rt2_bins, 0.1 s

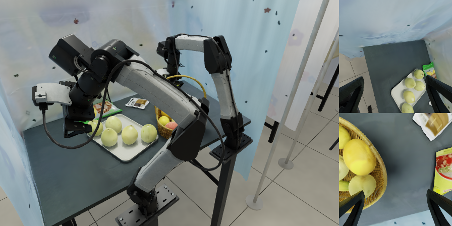R 409 -222 150, 11 3 -99, 95 -30 9, 97. L 167 354 360, 52 40 -76, 85 -32 42, 98. Camera -384 459 719, 62 -53 -58, -65 -76 -1

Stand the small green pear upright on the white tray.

0 114 123 121 123 132 141 0 128 128 128 128 128 128 1
